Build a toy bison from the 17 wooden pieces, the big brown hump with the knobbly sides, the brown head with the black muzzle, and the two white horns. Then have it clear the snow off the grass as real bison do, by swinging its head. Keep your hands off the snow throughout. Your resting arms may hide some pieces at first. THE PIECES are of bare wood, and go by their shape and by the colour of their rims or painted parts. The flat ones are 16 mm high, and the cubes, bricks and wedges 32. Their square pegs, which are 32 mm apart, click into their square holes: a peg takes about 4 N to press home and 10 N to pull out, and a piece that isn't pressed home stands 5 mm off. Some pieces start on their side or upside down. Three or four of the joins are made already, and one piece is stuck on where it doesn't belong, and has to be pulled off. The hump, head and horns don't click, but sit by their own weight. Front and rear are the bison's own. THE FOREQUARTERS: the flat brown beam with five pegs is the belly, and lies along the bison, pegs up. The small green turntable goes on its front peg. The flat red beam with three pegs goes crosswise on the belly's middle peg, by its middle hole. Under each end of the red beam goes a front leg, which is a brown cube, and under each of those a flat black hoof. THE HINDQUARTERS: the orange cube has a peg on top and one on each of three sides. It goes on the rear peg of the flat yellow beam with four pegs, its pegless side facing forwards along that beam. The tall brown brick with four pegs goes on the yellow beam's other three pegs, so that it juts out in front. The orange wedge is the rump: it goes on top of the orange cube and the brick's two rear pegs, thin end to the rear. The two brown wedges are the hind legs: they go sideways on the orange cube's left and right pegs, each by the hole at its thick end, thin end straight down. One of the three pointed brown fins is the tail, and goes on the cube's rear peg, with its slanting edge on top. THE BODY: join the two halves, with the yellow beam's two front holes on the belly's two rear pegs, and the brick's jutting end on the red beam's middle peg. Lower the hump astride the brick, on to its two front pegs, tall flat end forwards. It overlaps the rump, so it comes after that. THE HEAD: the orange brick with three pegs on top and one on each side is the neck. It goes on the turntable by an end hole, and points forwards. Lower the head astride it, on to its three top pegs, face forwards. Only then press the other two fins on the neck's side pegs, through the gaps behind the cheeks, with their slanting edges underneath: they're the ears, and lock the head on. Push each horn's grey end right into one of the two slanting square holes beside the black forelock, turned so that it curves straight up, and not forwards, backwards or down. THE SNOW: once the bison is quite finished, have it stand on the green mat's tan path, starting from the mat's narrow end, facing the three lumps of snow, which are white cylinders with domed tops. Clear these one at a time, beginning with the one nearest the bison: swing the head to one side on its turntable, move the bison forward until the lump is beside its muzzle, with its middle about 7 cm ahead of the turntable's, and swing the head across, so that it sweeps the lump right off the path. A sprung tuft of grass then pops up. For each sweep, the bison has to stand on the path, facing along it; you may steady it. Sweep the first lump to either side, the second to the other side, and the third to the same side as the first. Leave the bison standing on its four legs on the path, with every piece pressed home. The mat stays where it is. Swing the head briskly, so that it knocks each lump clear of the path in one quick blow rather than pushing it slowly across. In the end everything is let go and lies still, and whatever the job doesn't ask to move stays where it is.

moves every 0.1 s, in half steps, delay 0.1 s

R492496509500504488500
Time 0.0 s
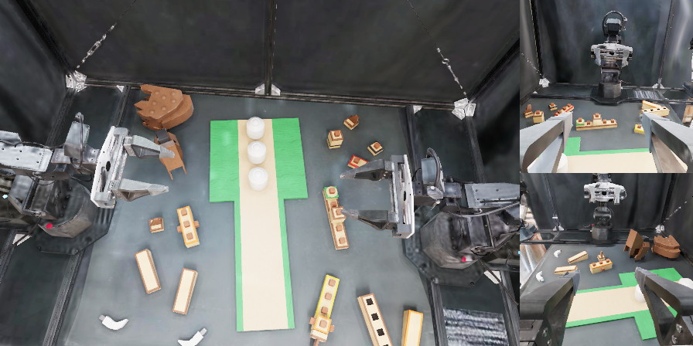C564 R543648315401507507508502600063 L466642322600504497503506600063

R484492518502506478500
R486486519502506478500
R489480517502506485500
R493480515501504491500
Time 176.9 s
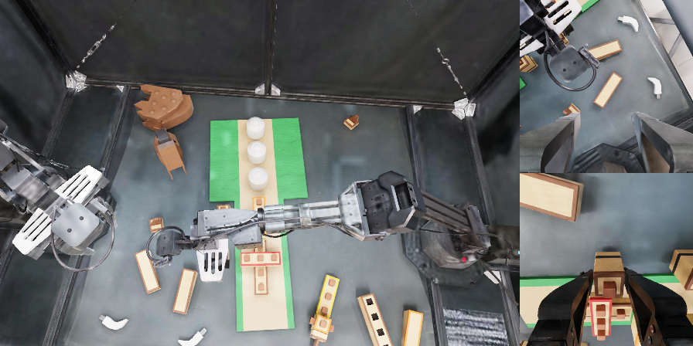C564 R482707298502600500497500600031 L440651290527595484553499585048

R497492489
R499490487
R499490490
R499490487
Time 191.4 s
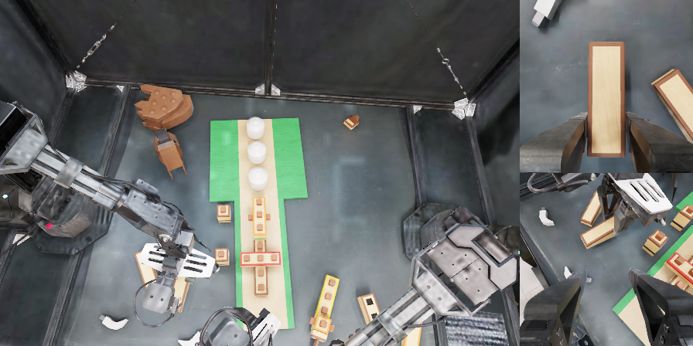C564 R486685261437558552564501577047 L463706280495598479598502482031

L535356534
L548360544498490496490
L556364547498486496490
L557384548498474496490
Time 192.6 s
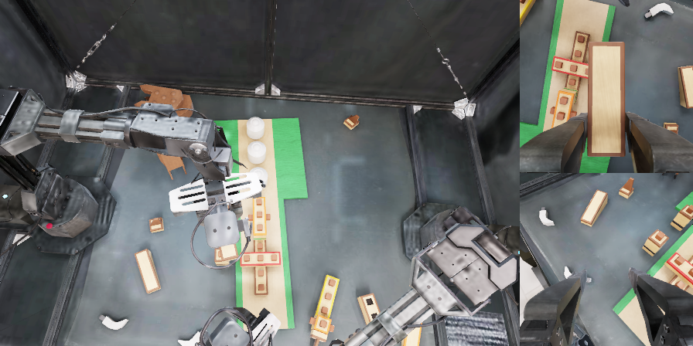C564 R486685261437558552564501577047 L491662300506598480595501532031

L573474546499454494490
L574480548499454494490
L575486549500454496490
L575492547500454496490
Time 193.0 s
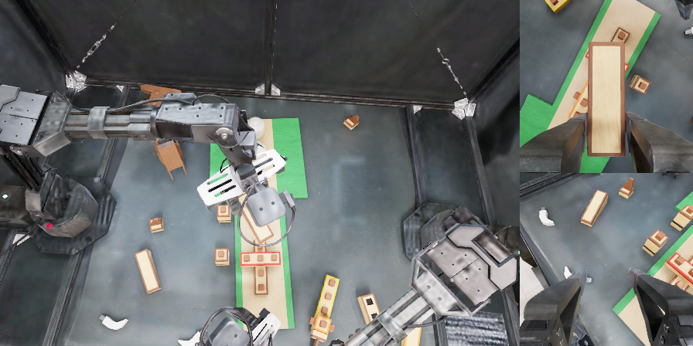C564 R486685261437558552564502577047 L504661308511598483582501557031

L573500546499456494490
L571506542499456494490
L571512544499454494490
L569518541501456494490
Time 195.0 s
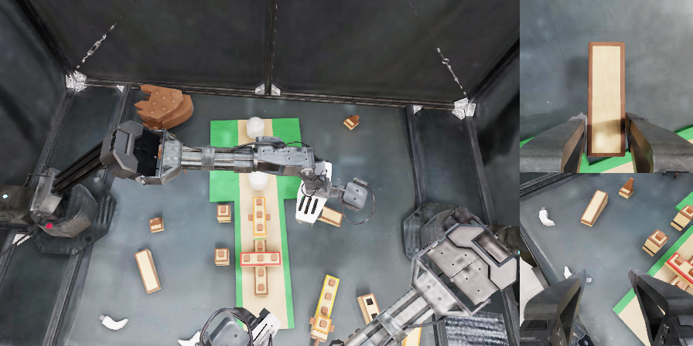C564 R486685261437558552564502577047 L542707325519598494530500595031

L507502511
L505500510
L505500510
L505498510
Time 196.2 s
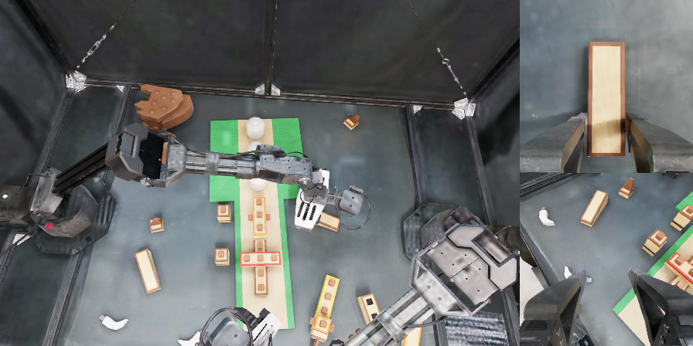C564 R486685261437558552564502577047 L543716325520598494530500595031

L504482512
L504482512
L504482512
L504482512
L504482509
L504482509
L504482509
L504482509
L504482509
L504482509
L504482509
L503486507
L502492504
L502492504
L502490504
L502490504
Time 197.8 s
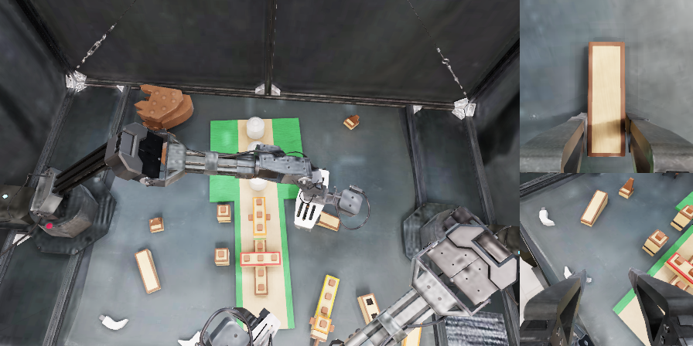C564 R486685261437558552564502577047 L543716325520598494530500595031

L502490504
L502490504
L502490504
L502490504
L502490504
L502492504
L502492501
L502492497
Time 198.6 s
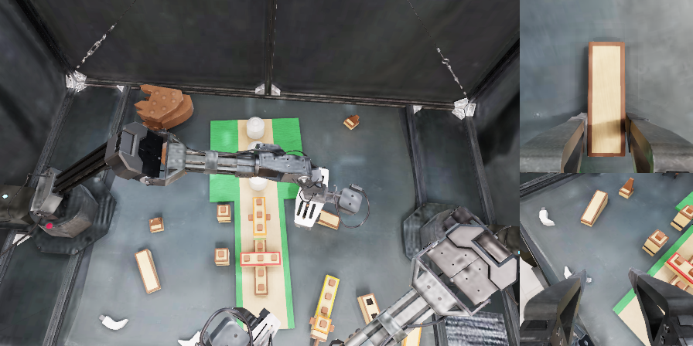C564 R486685261437558552564502577047 L543716326520598494530499595031

L501492494
L501492494
L501492494
L503494492
L501500494
L502504497
L504506498
L504506498
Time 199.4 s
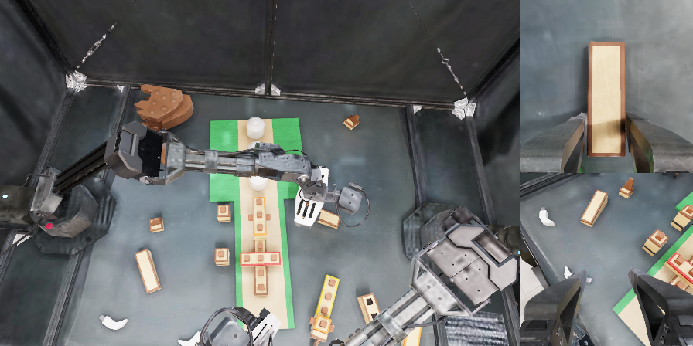C564 R486685261437558552564502577047 L543716327521598495529499596031

L500506496
L500508496
L501506494
L501506494
L500506493
L500506493
L500506493
L500508493
L501506494
L500506493
L500506493
L501506494
L501506494
L501504494
L499508494
L500506493
L501506494500502500518
L501506494500502500518
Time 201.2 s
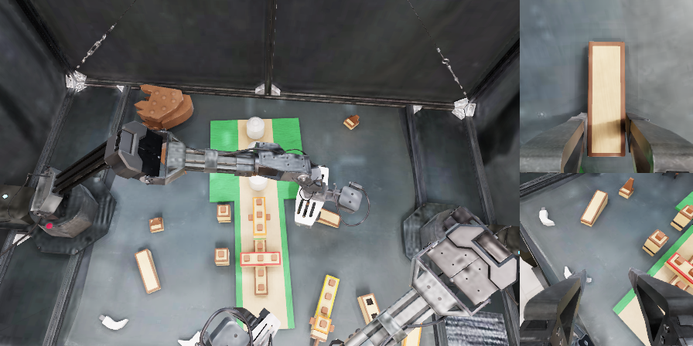C564 R486685261437558552564502577047 L543716327522597495529499596031

L501506494500502500515
L500506493
L500506493
L499508494
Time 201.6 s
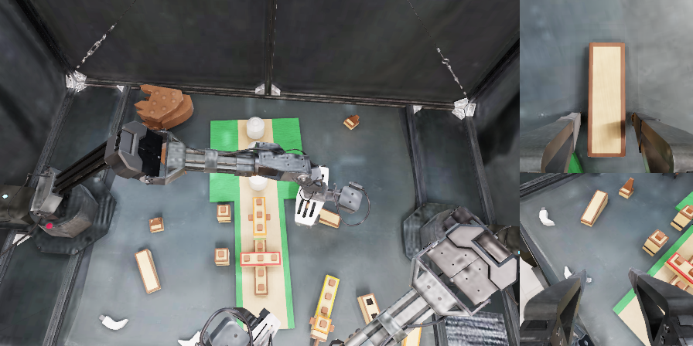C564 R486685261437558552564502577047 L543716327522597495529499596047

L499504494
L491476499
L484444499
L486412496500504500500
L490400494501508498500
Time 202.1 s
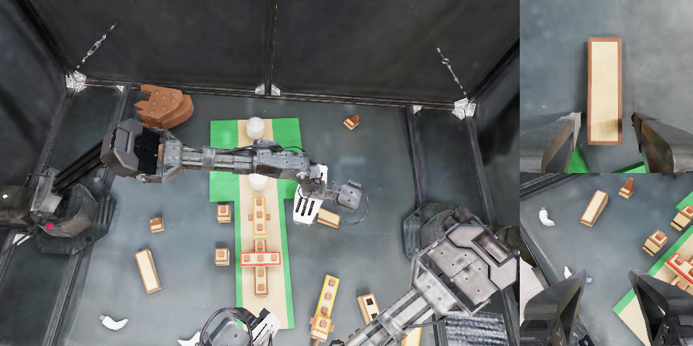C564 R486685261437558552564502577047 L541712327521598494530499596047

L482400465501520498505
L476396440499530497505
L464414430499528497505
L452434423499526497500
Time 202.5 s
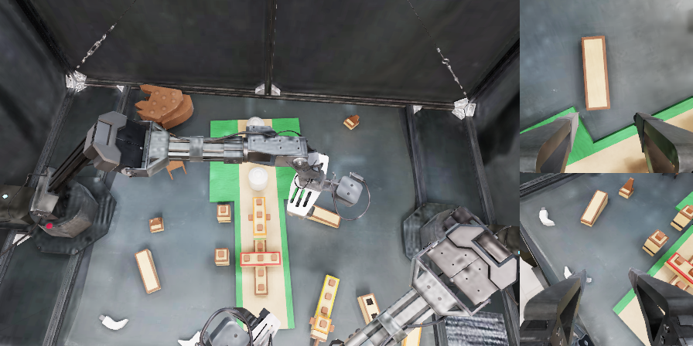C564 R486685261437558552564502577047 L538698325519598493537499593052

L437456430498524499500
L434466440497520501500
L430474447499518502500
L429480448500518500500
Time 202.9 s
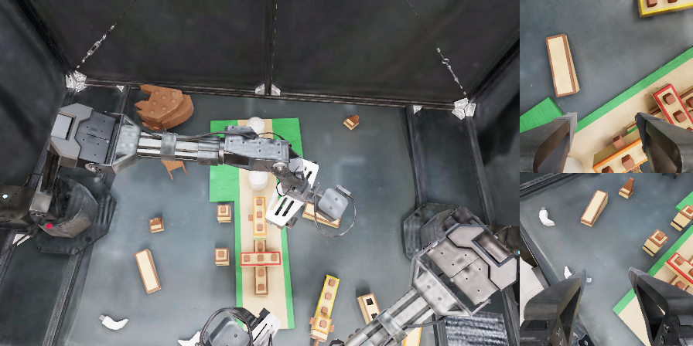C564 R486685261437558552564502577047 L527688315519598490550499587054

L426484449500518500505
L424486448498518499505
L422492451499516502500
L421494453499516502500
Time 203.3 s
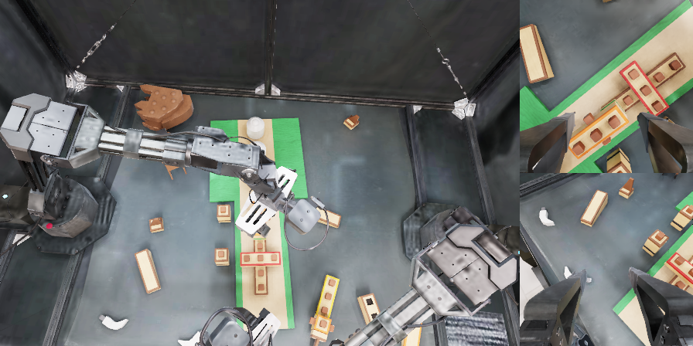C564 R486685261437558552564502577047 L514684308519598489557499582058

L421496453499516502500
L420500455499516502500
L420504457499516502500
L419506459499516502500
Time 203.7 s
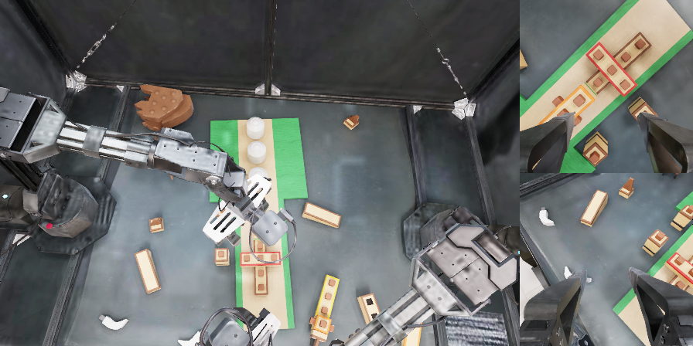C564 R486685261437558552564502577047 L500681302518597487564498577059

L418510461500514504500
L417510463500514504500
L417514463500516504500
L418516465501516503500
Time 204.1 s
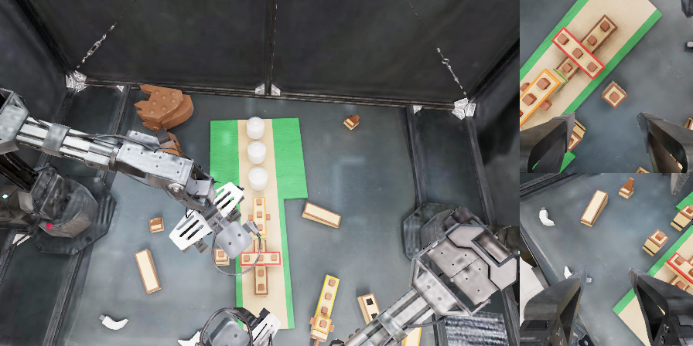C564 R486685261437558552564502577047 L486680297518597486569498572059

L417520467501516503500
L416522469500516504500
L414524472500516504500
L414528475501516506500
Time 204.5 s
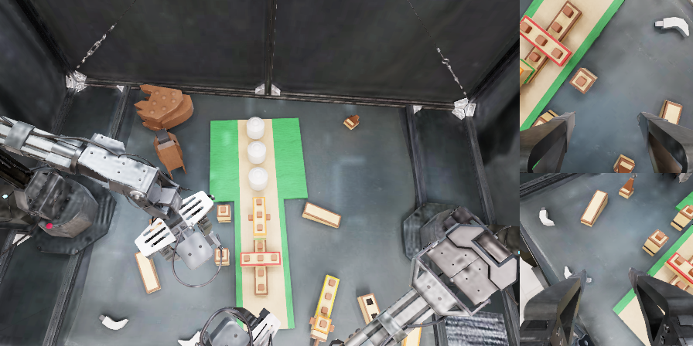C564 R486685261437558552564502577047 L472681293517597484574498567059

L416532476501518506500
L417536479501518506500
L416540483501518506500
L418544484501518506500
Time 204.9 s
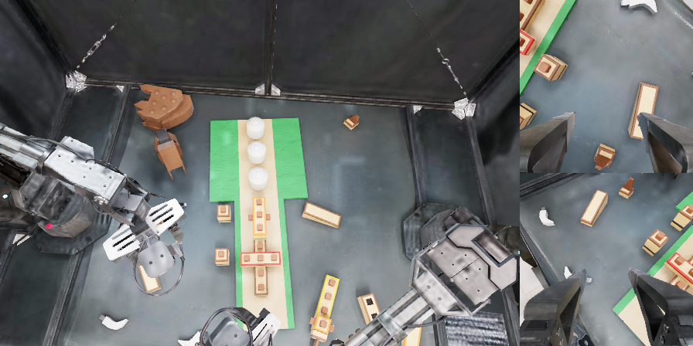C564 R486685261437558552564502577047 L460683291517597483579497561059

L421552491501520506500
L424556497503522507500
L450544497502514508500
L463548503502514508500
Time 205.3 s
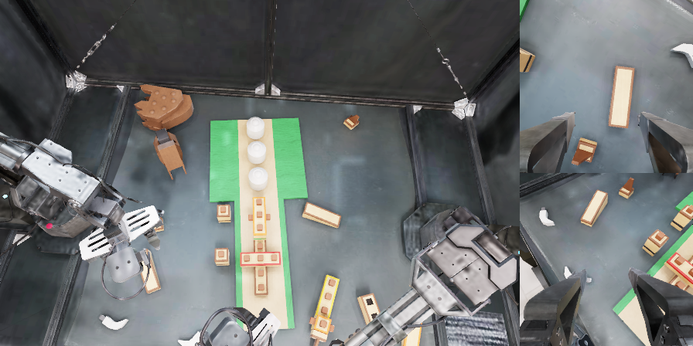C564 R486685261437558552564502577047 L446688290516597481585496552059

L469554509502514508500
L469554511503514507500
L479542511503508507500
L486542503502504508500
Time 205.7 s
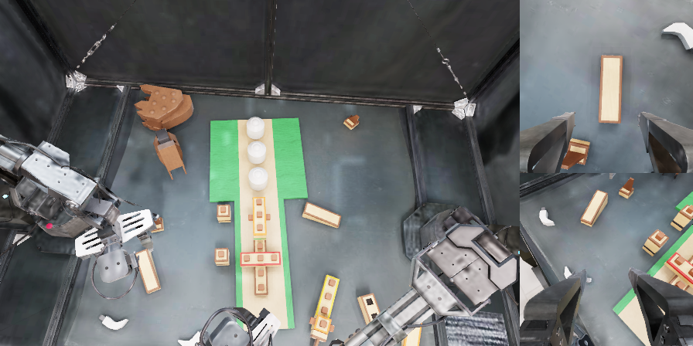C564 R486685261437558552564502577047 L441695291514597480590496544059

L491542499502502508500
L493542500504500509500
L493540500503500511500
L493538500503502511500
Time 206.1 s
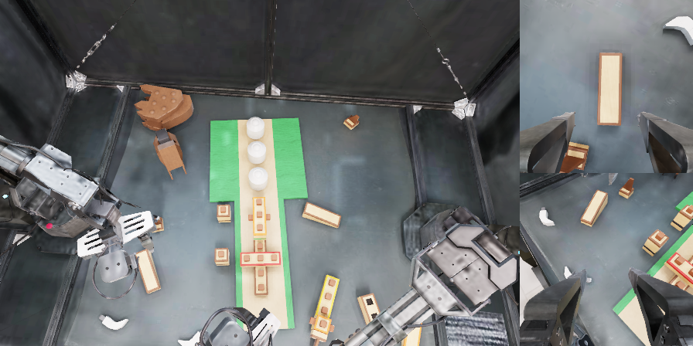C564 R486685261437558552564502577047 L440698291515597479590495543059

L492538497502502508500
L493538500502500508500
L491536499504500509500
L491530499503500511500
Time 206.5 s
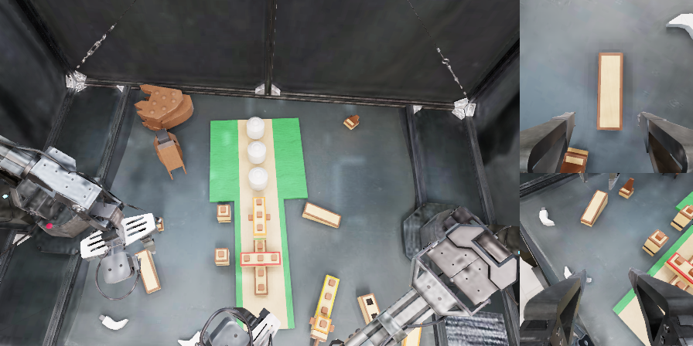C564 R486685261437558552564502577047 L441701291515597479590495543059

L488526500503502511500
L488524500503502511500
L490522501504500509500
L490522501504500509500
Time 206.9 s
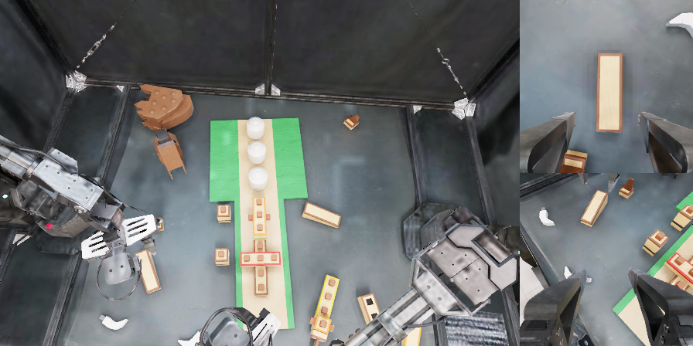C564 R486685261437558552564502577047 L441702291515597479591496542059

L490522501504500509500
L490522501504500509500
L490520501504500509500
L490520501503500511500
L490520501503500511500
L491520499503500511500
L491520499504500509500
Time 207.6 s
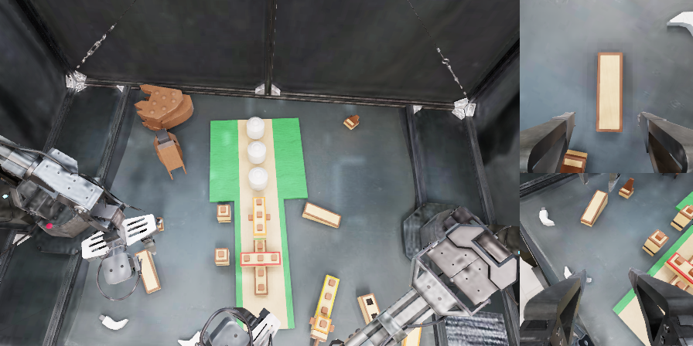C564 R486685261437558552564502577047 L441702291515597479590496542059

L491520499504500509500
L491520499504500509500
L491520499504500509500
L491518499504500509500
L489520498503500511500
L491520499503500511500
L494514499503500511500
L496510500503500511500
